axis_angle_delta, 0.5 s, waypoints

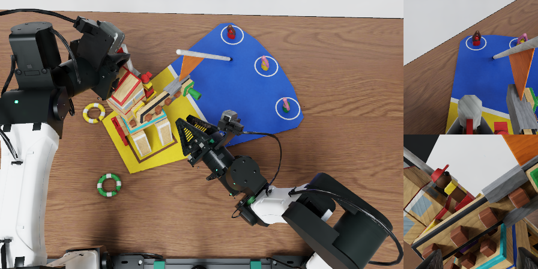R 313 55 188, 75 65 9, 50 -48 -72, 45. L 396 177 316, 68 -56 -47, -65 -76 -4, 8. Camera 15 40 893, 36 -3 -93, 0 -100 3

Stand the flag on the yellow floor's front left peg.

right rotation: -0.25 0.90 0.35 0.1; gripper: 4.5
left position: 0.2 0.0 -0.9; rotation: -0.67 0.74 0.05 0.8; gripper: 0.0
